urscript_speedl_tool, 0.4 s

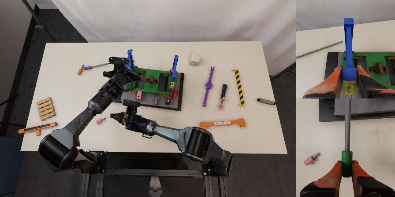R -143 889 212, -30 90 31, 93 35 -13, 17. L -123 734 395, 10 70 71, 99 1 -14, 18. Camera 980, -3 94 33, 100 3 0

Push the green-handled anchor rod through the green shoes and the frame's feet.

speedl(in_tool([0.000, 0.000, 0.000, 0.00, 0.00, 0.00]), a=5) # right
rq_move(255) # right
speedl(in_tool([-0.001, 0.000, 0.000, 0.00, 0.00, 0.00]), a=5) # left
rq_move(255) # left
